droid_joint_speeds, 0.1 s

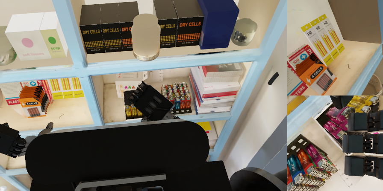R joints 99 -100 -78 -71 104 36 -156, 486 -62 99, 43 -20 -88, -90 -8 -42, 10, tips -110 -71 126, -92 -90 119, -65 -103 117, -43 -121 111. L joints -84 -42 -143 92 -99 -136 -27, 422 439 151, 94 -3 -35, -3 -100 1, 114, tips -112 41 144, -161 174 130, -136 196 129, -109 216 121. Camera -121 -19 950, 63 -4 -78, -9 -100 -2

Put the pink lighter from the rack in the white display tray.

[0.09, -0.08, 0.14, 0.32, 0.30, 0.15, -0.48, 0.92, 0.000, 0.000, 0.000, 0.000, 0.000, 0.000, 0.000, 0.000, 0.000, 0.000, 0.000, 0.000, 0.00, 0.00, 0.00, 0.00, 0.00, 0.00, 0.00, 0.00, 0.000, 0.000, 0.000, 0.000, 0.000, 0.000, 0.000, 0.000, 0.000, 0.000, 0.000, 0.000]
